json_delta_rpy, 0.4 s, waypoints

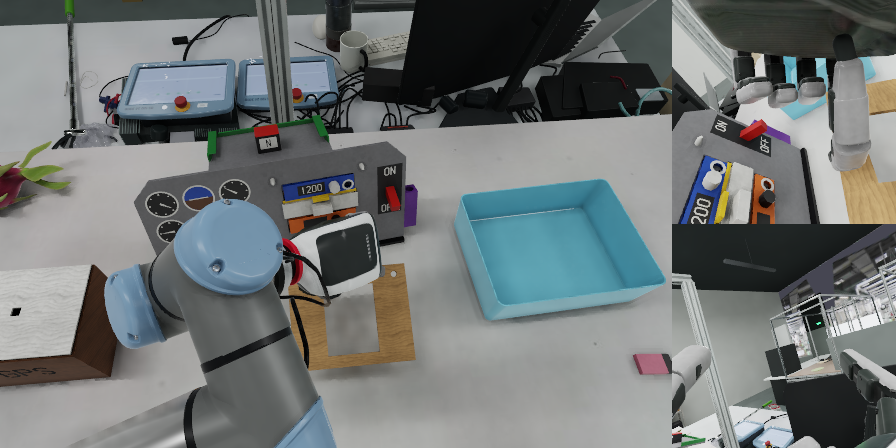R 729 -806 451, 70 59 40, 71 -65 -27, 102, tips 0 36 238, -2 162 228, -24 81 150, -42 83 144, -64 89 139. L 533 -86 140, 38 0 -93, 4 -100 2, 27, tips 6 91 230, 2 140 223, 18 91 151, 38 92 152, 53 88 140. Camera 216 -44 794, 53 -4 -85, -6 -100 1

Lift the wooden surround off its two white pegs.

{"right": {"position": {"x": 0.0, "y": 0.0, "z": 0.1}}, "left": {"position": {"x": -98.6, "y": -16.5, "z": -93.8}, "rotation": {"roll": 0.3, "pitch": 22.5, "yaw": -1.2}, "grip": 0.00, "thumb": {"thumb_x": 0.0, "thumb_y": -0.5, "thumb_z": 0.2}}}
